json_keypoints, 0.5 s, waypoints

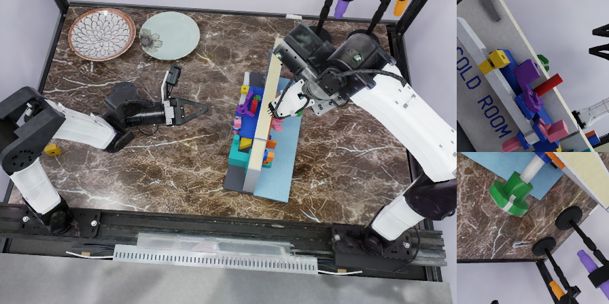R 273 -200 295, 51 -13 -85, 75 54 38, 42. L 271 48 175, 19 -98 -1, -53 -11 84, 32. Camera -156 -26 926, 39 1 -92, 6 -100 2
{"right": {"points": [211.1, -184.3, 396.6, 249.5, -216.4, 283.3, 296.2, -183.1, 306.5]}, "left": {"points": [248.2, 166.3, 176.8, 257.3, 45.6, 197.1, 284.6, 51.4, 153.5]}}

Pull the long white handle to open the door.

{"right": {"points": [274.7, -235.6, 353.1, 292.0, -252.3, 231.5, 349.2, -249.2, 255.0]}, "left": {"points": [303.9, 130.8, 159.9, 341.8, 16.5, 183.6, 344.8, 18.5, 131.9]}}
